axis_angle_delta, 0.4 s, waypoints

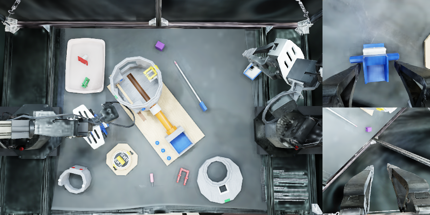R 179 -220 350, 39 57 -72, 26 68 68, 24. L 16 233 32, 3 -9 -100, -87 -50 2, 61. Camera 7 6 846, 10 -2 -99, 0 -100 2

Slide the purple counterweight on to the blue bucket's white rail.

right position: 0.0 0.0 0.0; gripper: 2.5
left position: 0.0 0.7 -0.7; rotation: 0.87 -0.11 0.47 1.1; gripper: 6.2
